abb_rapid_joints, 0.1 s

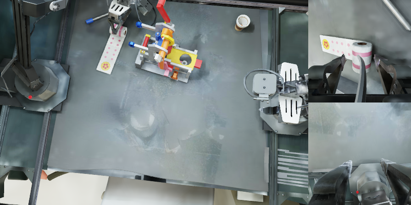R joints 12 -42 32 -3 84 14, -33 -281 245, -1 26 -97, 100 -1 -1, 48. L joints 51 32 -3 -13 89 66, 256 203 41, -49 11 -86, 84 -19 -51, 56. Camera -196 22 919, 19 1 -98, 9 -100 1
T_ROB_R: MoveAbsJ [12.2,-42.4,32.4,-2.7,84.2,14.0], vmax, fine, tool0;
T_ROB_R: g_MoveTo 48.2;
T_ROB_L: MoveAbsJ [51.2,31.5,-3.3,-13.2,89.0,66.1], vmax, fine, tool0;
T_ROB_L: g_MoveTo 56.1;

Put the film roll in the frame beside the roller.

T_ROB_R: MoveAbsJ [12.7,-39.8,32.5,-2.7,84.2,14.1], vmax, fine, tool0;
T_ROB_R: g_MoveTo 49.1;
T_ROB_L: MoveAbsJ [51.1,31.1,-1.1,-13.5,87.6,66.4], vmax, fine, tool0;
T_ROB_L: g_MoveTo 56.2;
